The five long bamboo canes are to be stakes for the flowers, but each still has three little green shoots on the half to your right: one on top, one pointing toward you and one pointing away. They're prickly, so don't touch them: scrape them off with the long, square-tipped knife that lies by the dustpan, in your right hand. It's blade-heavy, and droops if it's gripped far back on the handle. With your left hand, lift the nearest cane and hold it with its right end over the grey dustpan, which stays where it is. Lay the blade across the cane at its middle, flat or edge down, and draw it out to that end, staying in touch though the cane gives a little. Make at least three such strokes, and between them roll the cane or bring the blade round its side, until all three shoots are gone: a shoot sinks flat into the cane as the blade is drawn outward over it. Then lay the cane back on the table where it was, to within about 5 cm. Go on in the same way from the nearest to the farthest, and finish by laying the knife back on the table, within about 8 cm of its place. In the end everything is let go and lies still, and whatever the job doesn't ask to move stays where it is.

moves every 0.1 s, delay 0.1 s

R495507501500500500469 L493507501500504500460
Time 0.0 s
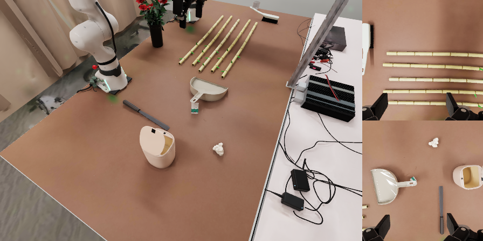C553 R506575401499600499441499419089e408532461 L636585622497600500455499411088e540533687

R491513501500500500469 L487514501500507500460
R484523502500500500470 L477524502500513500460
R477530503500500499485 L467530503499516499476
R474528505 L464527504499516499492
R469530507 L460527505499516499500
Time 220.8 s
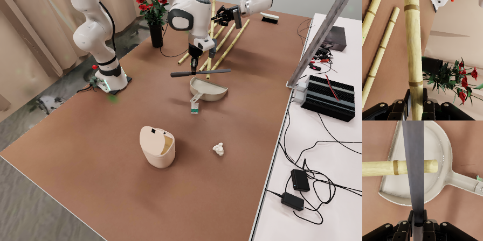C553 R513663449495600500485500401017e416534466 L546641562408537516461408491021e565568648

R489514466
R489515463
R489514460
R490513461
R490495467500497501490 L499500499500500499490
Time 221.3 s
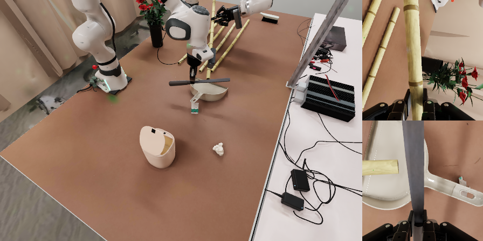C553 R510668435496600500485500401017e418535462 L546641562408537516461408491021e565568648

R492477475501496503490 L499499499499500497490
R494468484502496503490 L499499499499500497490
R494457492503496504490 L499498500499501495490
R492450498503496504490 L498498501499501494490
R490446501504496504490 L498498502499501493490
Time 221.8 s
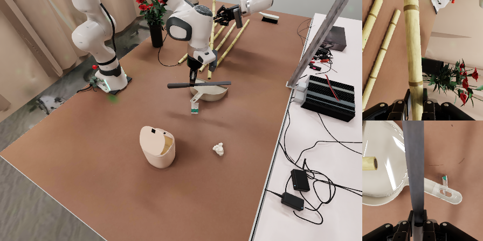C553 R510659428491600501488500401017e417535461 L547640561409539515460409492021e565567648

R490456503504496503490 L498500504499501493490
R490456503504496503490 L499501506499502492490
R489455504505496503490 L500501507499502490490
R489451504505496504490 L500502507499502489490
R491459504505497502490 L500502507499502490490
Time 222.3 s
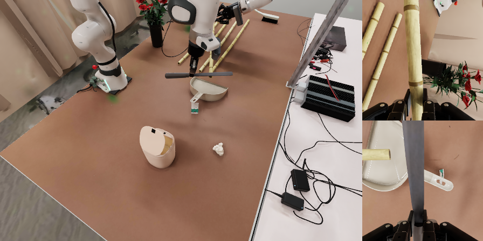C553 R508643428485599503491502400017e414533463 L546639560412545513454411494021e562563650

R493458509506496503490 L500502507499502490490
R493457513506496503490 L501502508498502489490
R493454518507495504490 L502502507498502488490
R496463517507496503490 L501502508499502490490
R498470529507496503490 L501501508499503489490
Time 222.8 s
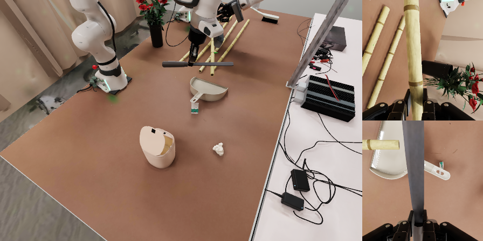C553 R507628429479598505494504400017e412533463 L546637560416553511446416497021e559558652

R500477541508496503490 L502502508499503489490
R501480551508495504490 L502502507498502488490
R501485544507496503490 L502502507499502490490
R502489545507498504490 L503502507499502489490
R503492547507499504490 L503502508499502489490
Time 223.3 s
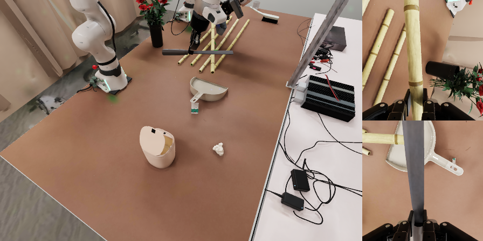C553 R508622441475596507499507400017e413533465 L546636560421560511439421499021e555554654

R504494552508499505490 L504502507499502489490
R505496544507499504490 L503502507499502490490
R506497546507499504490 L503502507499502491490
R506496548507499505490 L503502507499502491490
R506495553507499505490 L504503506499502491490
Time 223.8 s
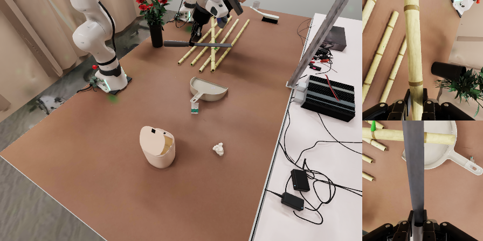C553 R509621454470595510501511401017e415533466 L545636560426566509434425501021e552551656

R505495544506499504490 L504503506500502492490
R505495546506499505490 L504503506500502493490
R505495548507499505490 L504503506500501493490
R505494553508499506490 L504503506500501493490
R505495544507499505490 L504503506501501494490
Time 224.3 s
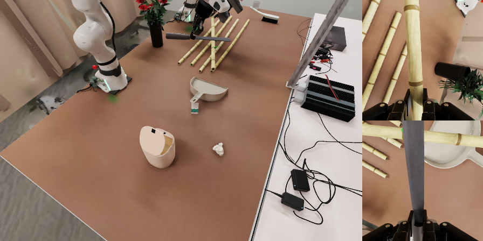C553 R510620469465593512503514401017e419534468 L546635560429570509430428502021e550549658

R505495546507499505490 L503502505501501495490
R505494548507499506490 L503502503501501496490
R505493553507499506490 L503502502501501497490
R504494545506499505490 L502501502
R504494546506499505490 L501501501
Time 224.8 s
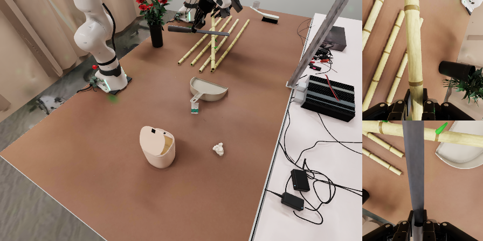C553 R512619484460591514505518402017e424537469 L546636561432573509427431503021e549547658

R504494548507499506490
R504493553507499507490
R504494545507499506490
R504495547506499506490
R504496549506499506490
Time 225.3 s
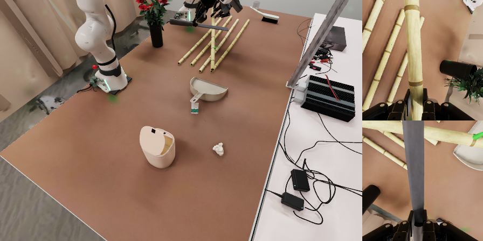C553 R514618500455588516507522403017e431540471 L547636562432573510427432503021e549547658

R503495554506499506490
R502495544506499505490
R501498546505499505490
R500500547505500504490
R499501548505500504490
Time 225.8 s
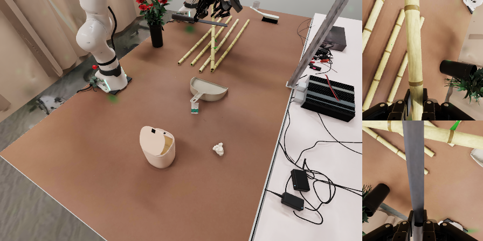C553 R516618514452586517508524403017e436544474 L547636562432573510427432503021e549547658

R498502549504501504490
R498503546504501503490
R499503542504501502490
R499503537504501502490
R499501531504501502490
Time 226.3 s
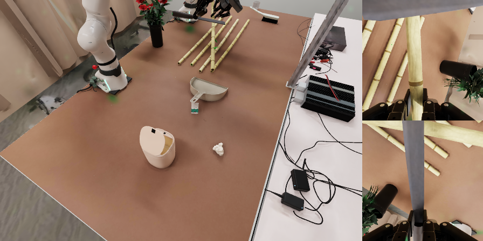C553 R515621527451585517509525403017e440546477 L547636562432573510427432503021e549547658

R499500528504502502490
R500500525504502502490
R499499524504502501490
R499499523504501501490
R498499523504501502490
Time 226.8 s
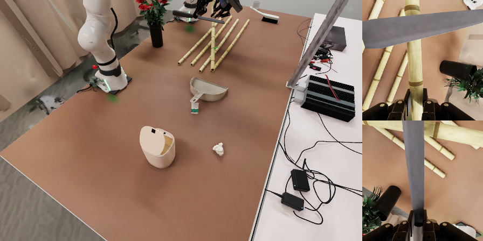C553 R516622532451585518508525403017e441548478 L547636562432573510427432503021e549547658

R498499523504501502490
R498499521504501502490
R498499518504502502490
R498498516504502502490
R498497514503502502490
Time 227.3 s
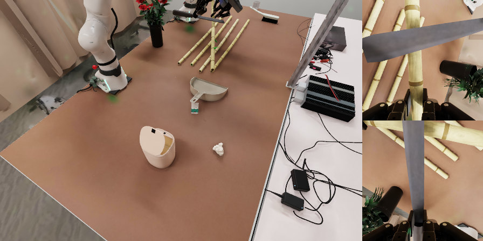C553 R516622535451585518509525404017e442548479 L547636562432573510427432503021e549547658

R498497514503501502490
R498497513503501502490
R498498511503501501490
R498499506
R499500502
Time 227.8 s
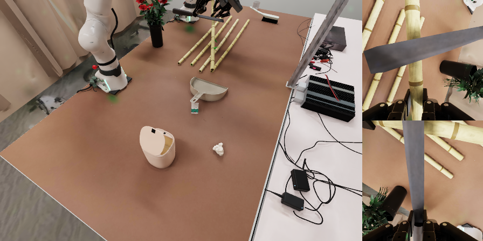C553 R515622538450584521507528404017e442549479 L547636562432573510427432503021e549547658

hold
hold
hold
hold
hold
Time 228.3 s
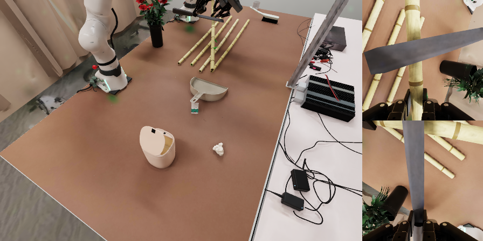C553 R515622538450584521507528404017e443549480 L547636562432573510427432503021e549547658

hold
R497500497499498502490
R494501494499497504490
R492502490498496505490
R493503486497495506490
R494506473496495504490
R496508461495495502490
R498507464495495501490
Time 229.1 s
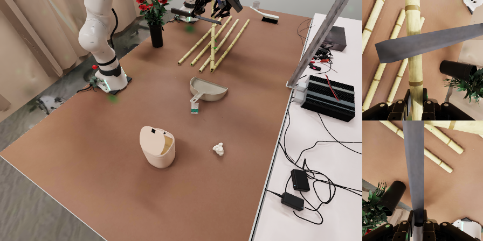C553 R513623534445582518507526404017e443549479 L547636562432573510427432503021e549547658

R495507458495495500490
R491508453494495500490
R489508455494495500490
R486507450494495500490
R483507446493495499490
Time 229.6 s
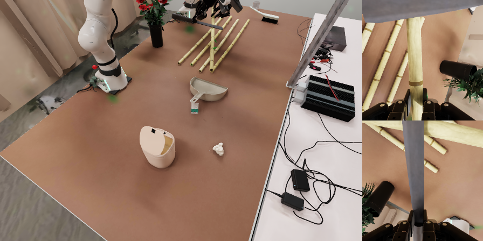C553 R514626522445582514509522403017e443548477 L547636562433573510427432503021e549547658

R483505451494495499490
R482506448493495499490
R482507446493495499490
R484507453494495498490
R484508451494495498490
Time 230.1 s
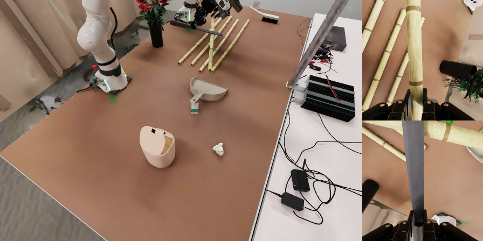C553 R512628507445583508511516402017e439546474 L547636561433573510427432503021e549547658

R484509448494495498490
R484508453495495499490
R483508451496495499490
R483509448497496499490
R484508453497496499490
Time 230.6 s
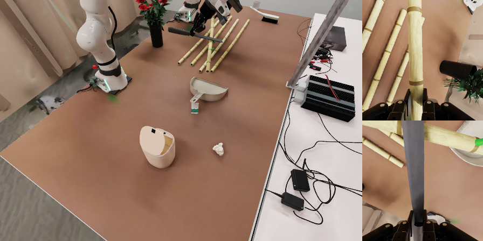C553 R510631492446584504512513402017e436543472 L547636561433573510427432503020e549547658

R483509451497496499490
R483509449497496499490
R483507455497496499490
R483508452498496500490
R482508450498495500490
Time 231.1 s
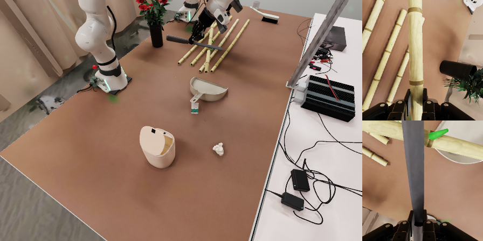C553 R508634478446584504512512401017e433542468 L547636561433573510427432503021e549547658

R483507455498495500490
R482509453497496500490
R482509451497496500490
R482508456497495499490
R481509454498495500490
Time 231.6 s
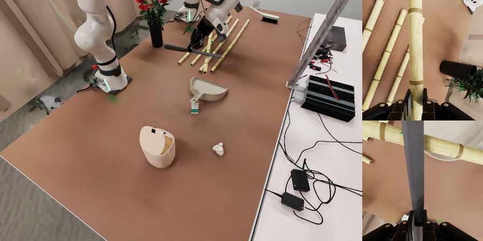C553 R505638463446584504512512401017e432541465 L547636561433573510427432503020e549547658

R480510452498495500490
R481508458498495500490
R481509456498496500490
R481510454498496500490
R482508459498495500490
